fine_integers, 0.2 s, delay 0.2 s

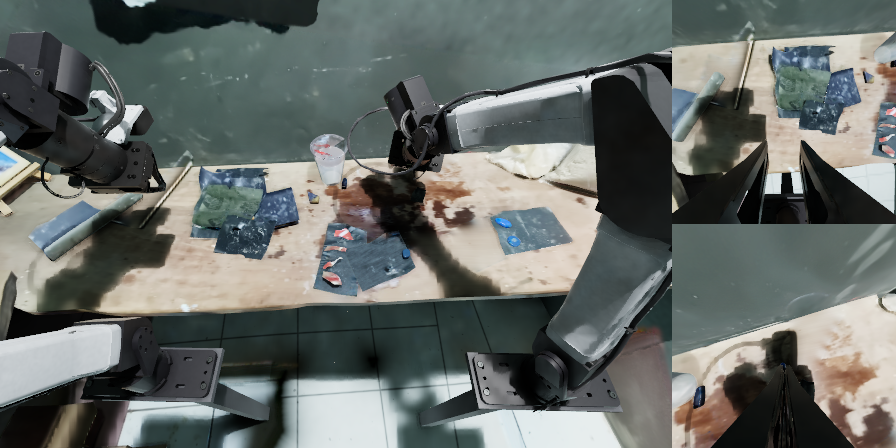R 430 -150 84, 65 -11 -75, -22 -98 -5, 4. L 251 319 191, 40 -1 -91, -1 -100 1, 34. Camera -90 -9 559, 58 4 -81, 2 -100 -3
42959,-15040,8415,28895,-3419,10960,436,25130,31922,19108,30645,-63,6470,3421

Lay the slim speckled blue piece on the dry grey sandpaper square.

35762,-29196,6401,27213,-7283,9277,0,25142,31931,19116,30647,-87,6449,3474
